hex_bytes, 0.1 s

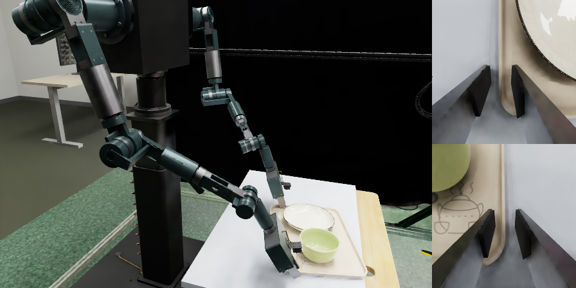R 231 668 754, 50 86 -5, -9 0 -100, 24. L 268 666 1129, 34 94 -3, -10 1 -100, 24. Base. Camera 690, 0 34 94, 100 0 0

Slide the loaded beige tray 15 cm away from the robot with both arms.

83D7FB7958067F67FAB578197E87928127EF7E9B2B800800800
